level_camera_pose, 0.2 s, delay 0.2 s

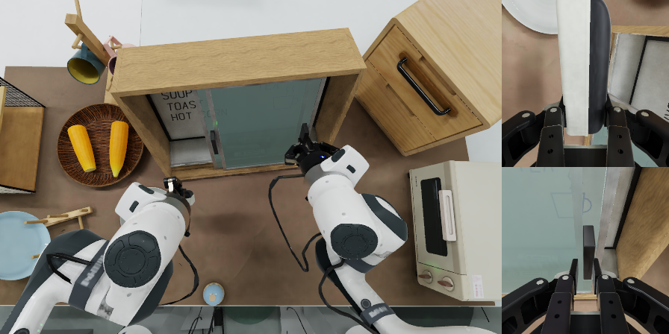R 156 681 169, -5 77 64, 99 -2 10, 19. L -157 690 24, -4 96 26, -19 -26 95, 36. Camera 891, 2 99 15, 100 -2 0
R539670292495577564599498510019 L461673256496596526481474595036

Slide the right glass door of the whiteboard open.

R520671292493577564599500510019 L461672256496596527482473595000
